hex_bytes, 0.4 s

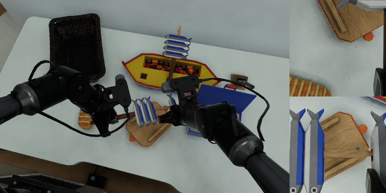R 94 628 194, -17 94 31, 97 10 24, 19. L -89 618 178, 31 95 -4, 25 -13 -96, 14. Camera 823, 0 93 37, 100 0 0

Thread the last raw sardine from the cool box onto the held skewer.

8027FA7F1800800800EBF803803801800800800FFF
